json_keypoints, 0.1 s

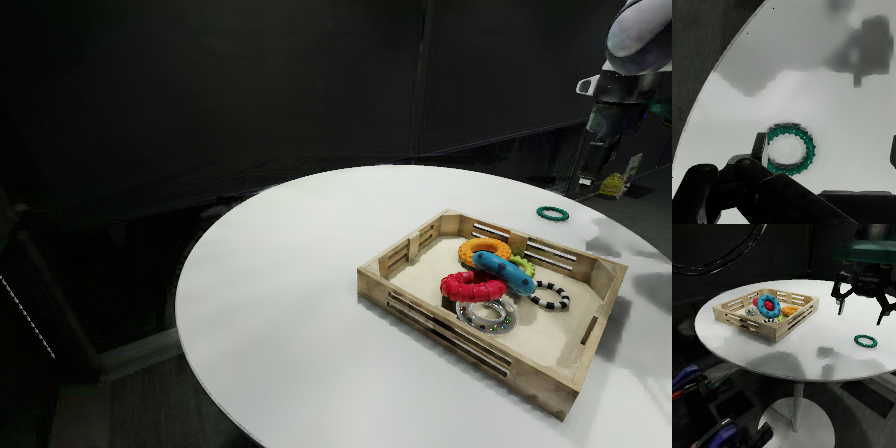R 561 -171 88, 0 1 -100, -22 97 1, 88. Camera 287 553 369, 77 -41 -49, -49 -87 -4
{"arm": {"points": [561.0, -172.2, 208.5, 573.1, -223.2, 87.7, 548.9, -117.8, 89.2]}}

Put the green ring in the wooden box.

{"arm": {"points": [590.0, -177.3, 192.7, 603.1, -229.1, 72.4, 576.9, -124.1, 73.0]}}
